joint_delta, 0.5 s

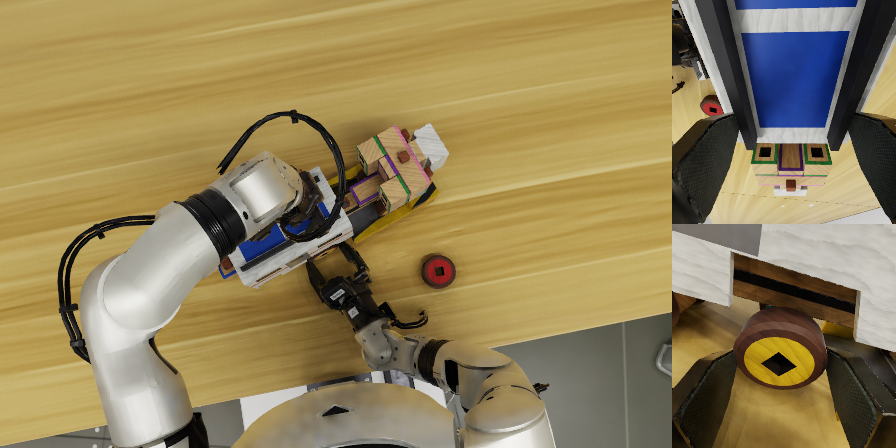R joints -12 -13 80 45 14 -35 -48, 256 -17 31, 92 36 -18, 40 -86 32, 52. L joints -102 23 -105 20 88 -53 23, 300 -10 172, 8 -24 -97, 95 32 0, 64. Camera 126 -11 894, 19 -4 -98, -18 -98 0

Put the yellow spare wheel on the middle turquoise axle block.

R493510496517505495508460 L500500500500500500500459
